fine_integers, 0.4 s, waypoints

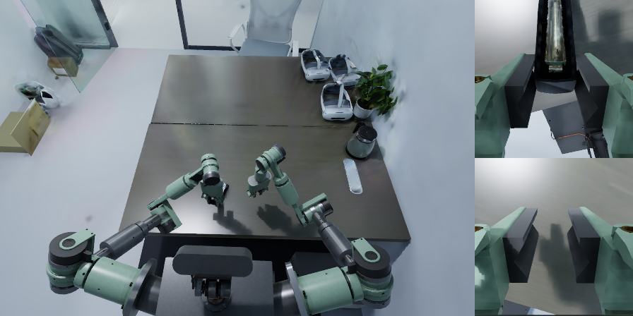R 443 -128 115, 14 -1 -99, 41 -91 7, 21. L 387 75 118, -5 1 -100, -30 -95 0, 26. Camera -124 -50 1249, 56 2 -83, 4 -100 1
44259,-12834,11499,30250,6629,2036,2083,38690,7464,11817,-30973,4741,804,2577

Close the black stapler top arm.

44263,-12832,11505,30230,6651,2023,2174,39044,6971,12873,-30955,1903,3926,2016
